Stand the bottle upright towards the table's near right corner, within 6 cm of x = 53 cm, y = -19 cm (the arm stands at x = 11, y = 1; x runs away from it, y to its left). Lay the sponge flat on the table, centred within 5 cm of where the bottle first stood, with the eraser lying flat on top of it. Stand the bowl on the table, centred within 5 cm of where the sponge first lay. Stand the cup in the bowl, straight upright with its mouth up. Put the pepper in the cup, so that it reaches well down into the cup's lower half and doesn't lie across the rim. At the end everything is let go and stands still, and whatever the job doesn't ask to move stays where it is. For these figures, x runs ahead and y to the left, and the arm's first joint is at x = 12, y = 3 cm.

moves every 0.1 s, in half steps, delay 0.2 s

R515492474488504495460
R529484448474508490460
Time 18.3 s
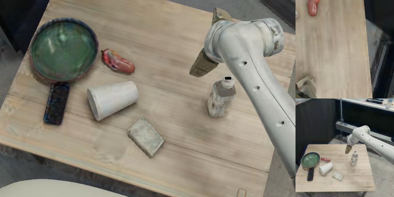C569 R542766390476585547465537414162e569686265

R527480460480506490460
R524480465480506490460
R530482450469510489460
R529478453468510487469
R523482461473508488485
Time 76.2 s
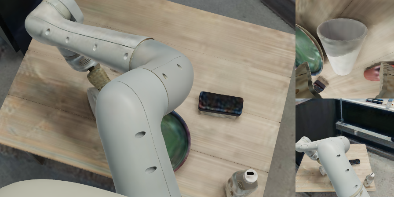C569 R476797374533591476542463417114e504692324

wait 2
R513528494
R523554486
R520544485
R518544486e484490503
R521556487e478490505
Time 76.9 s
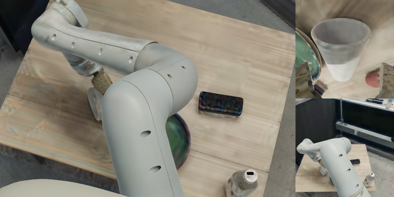C569 R478803372533591476542463417114e506694324

R520536491
R506514494499498498460
R499504498500500500460
R500502500500500500460
R498504501501500502460
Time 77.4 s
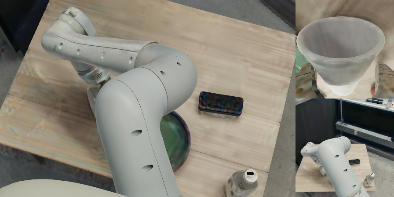C569 R482810370533591475541463417084e504693325

R498506501501500502460
R498506501500500500460
R498478501
R498450501
R499430503e488446477
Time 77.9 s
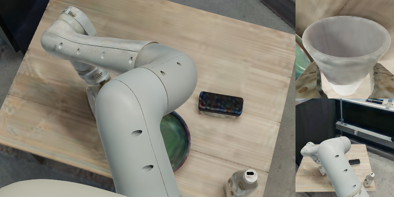C569 R482810370533591475541462417083e504691324

R497428503e483440474
R499456504
R499484503
hold
hold
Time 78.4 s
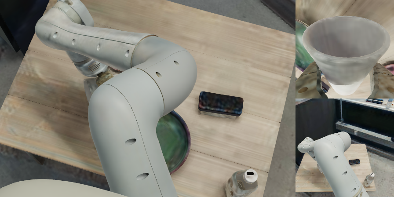C569 R482798370533591476541463417083e504683320

hold
R506472492499504515490
R510442484497508528490
R527442481498514534490
R531462473497514537490e581462444
R539478466497514537490e581472446
R542484467498516534490
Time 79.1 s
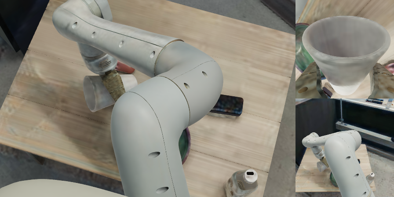C569 R483789365509595471544470416083e517678312

R539490466497516537490
R538492467495514537490
R539494466495514535490
R538498467497516535490
R536498467497516537490
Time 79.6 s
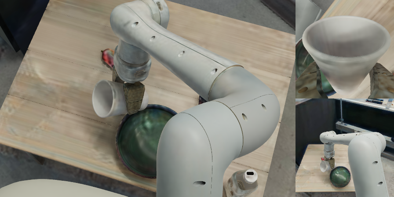C569 R491786357477592468543480412083e535676301

R535498465495514537490
R536500467495514537490
R534500470495516537490
R536502467495516535490
R536504467495516535490
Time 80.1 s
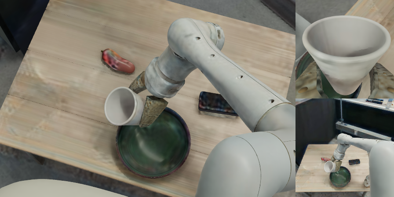C569 R498785349445577469538491408083e553683289

R537508465495514537490
R539512464495514537490
R534526468495516537490
R526538477495514535490
R516532484495510523490
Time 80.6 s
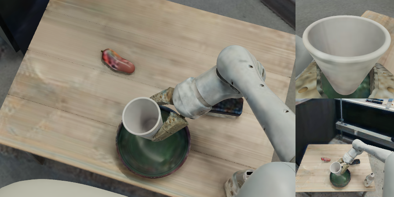C569 R506787339417551476528500404083e569696279

R506530494497506511490
R502526499501504508490
R502528499500502506490
R503522501500502506490
R503518501
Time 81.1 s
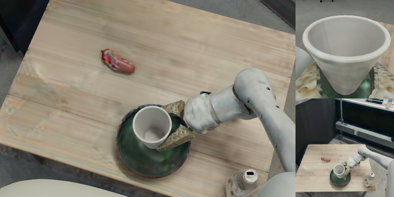C569 R508794337411540478524501403083e576707276

R502516499499502504490
R502514499
R502516499499502504490
R503516501499502504490
R503510501
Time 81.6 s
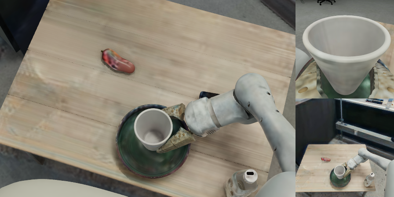C569 R508799337409536479523502403083e577712276

hold
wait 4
R499504498
R496508495
R496510493
R494512494501500502490
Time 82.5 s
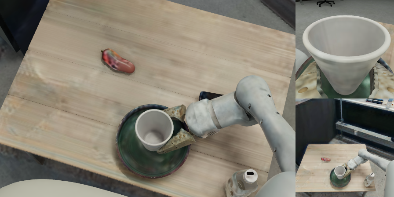C569 R508800337408535480522501402083e577715277

R495512497
R497512497
R497510499
R498510501
R498512501
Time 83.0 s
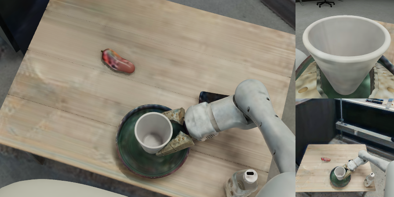C569 R508803336408534480522502402083e578716277

R501512502
R501512502
R500500500
hold
hold
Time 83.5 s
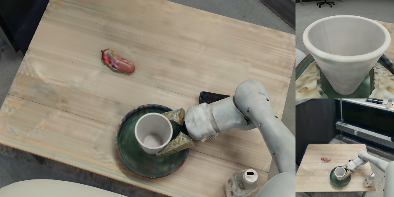C569 R508804336408533480522502402083e578718277

hold
R500502500500500500535
R500502500500500500535
R500502500500500500528
R500502500500500500509
hold
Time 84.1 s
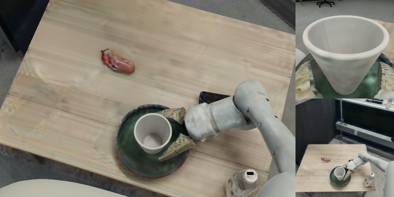C569 R508804336408534480522502402112e578717277

hold
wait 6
R534466508
R566434516
R566426523514494498500
R551436521527486493500
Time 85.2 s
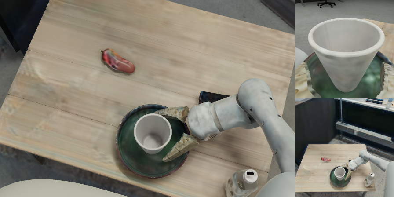C569 R514798337408533479522502403116e578715276

R530440522533484491460
R516440522535482493460
R498444526534480493468
R486450530534482493487
R478460535534482493500
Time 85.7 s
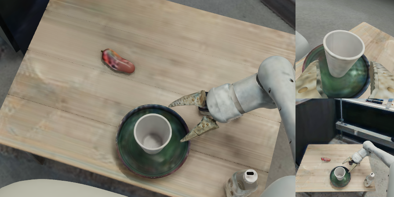C569 R522784343414545478537526411075e576705275

R477470539534482493500e473458519
R473476540534480493500e472462524
R473480538533480491500
R473484538533482491500
R473484538534482493500
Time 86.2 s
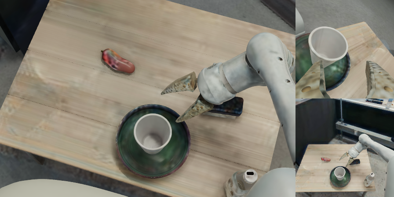C569 R517777351420556479551547428071e571698277

R473484538534480493500
R473486538534480493500
R473486538534482493500
R473488538534482493500
R473490534534480493500
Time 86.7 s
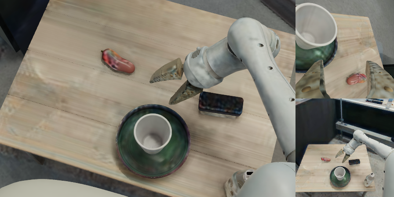C569 R512775361427567486565561455071e567694280

R471492535532480494500
R473492534532482494500
R471492535534482493500
R473494534533482491500
R473496534531480492500
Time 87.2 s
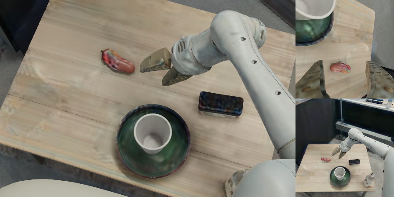C569 R505773372434575498575566490071e564691281

R471500533532480494500
R471502535532482494500
R473506532532482494500
R473510532534480493500
R474518530532480494500
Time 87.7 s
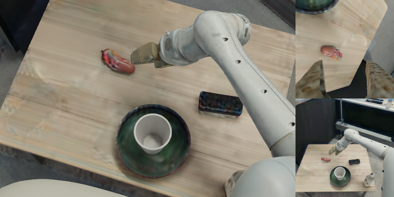C569 R500773381438578509578559519071e563690282

R475524527532482494500
R478534522532482494500
R482540516531482492500
R487546511529482493500
R488546508530482495500
